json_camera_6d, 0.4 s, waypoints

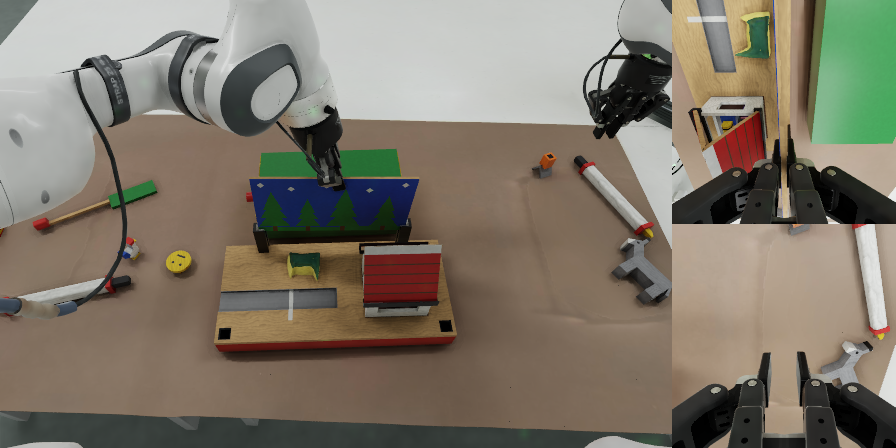R 508 -175 811, 0 58 82, 100 -3 2, 22. L 4 -71 744, 25 56 79, -2 -81 58, 7. Camera 827, 0 -57 -82
{"right": {"position": [0.508, -0.175, 0.811], "rotation": [-0.038, -0.815, 0.578, 0.999, -0.032, 0.021], "gripper": 0.022}, "left": {"position": [0.004, -0.071, 0.744], "rotation": [-0.967, 0.166, 0.193, -0.024, -0.814, 0.580], "gripper": 0.007}}

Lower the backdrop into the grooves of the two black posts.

{"right": {"position": [0.508, -0.175, 0.810], "rotation": [-0.037, -0.814, 0.579, 0.999, -0.031, 0.020], "gripper": 0.023}, "left": {"position": [0.000, -0.049, 0.777], "rotation": [-0.959, 0.183, 0.216, -0.024, -0.812, 0.584], "gripper": 0.000}}
